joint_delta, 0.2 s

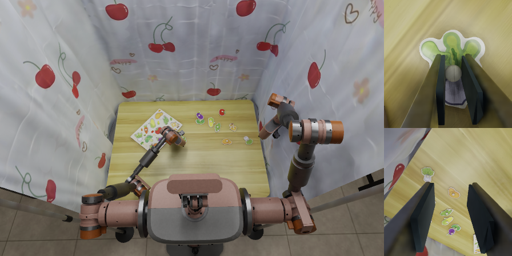R joints -106 -99 -103 117 -157 -50 -66, 397 -376 329, 5 8 -100, -66 75 3, 28. L joints -111 -101 131 -86 -8 86 6, 531 77 19, 25 -29 -93, -76 -64 0, 13. Camera -122 6 1382, 48 0 -88, -2 -100 -1

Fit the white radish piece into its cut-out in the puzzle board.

R500500500500500500500499 L494497498489498518498496
